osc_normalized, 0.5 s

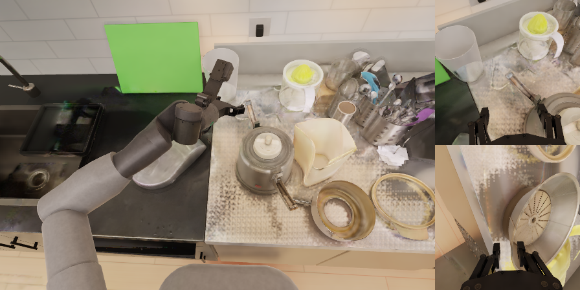R 258 -725 56, 58 -11 -81, 80 -14 59, 25. L 606 37 296, 72 -34 -60, -42 -91 0, 72. Camera 99 3 911, 50 9 -86, 5 -100 -7

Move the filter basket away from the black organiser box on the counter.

[-0.189, 0.040, 0.404, 0.002, 0.012, 0.000, -1.00, 0.000, 0.000, 0.000, 0.000, 0.000, 0.000, -0.99]
